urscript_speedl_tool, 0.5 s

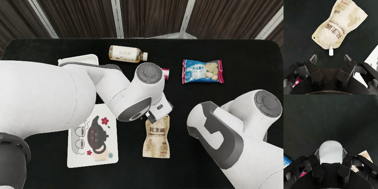R 260 750 167, -9 99 6, -58 0 -81, 59. L 29 787 238, 3 100 -1, -81 1 -59, 78. Camera 857, 0 93 37, 100 0 0

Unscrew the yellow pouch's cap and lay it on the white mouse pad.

speedl(in_tool([0.013, 0.003, 0.009, 0.00, 0.18, 0.05]), a=5) # right
rq_move(198) # right
speedl(in_tool([0.000, 0.000, 0.004, -0.02, -0.02, 0.00]), a=5) # left
rq_move(20) # left
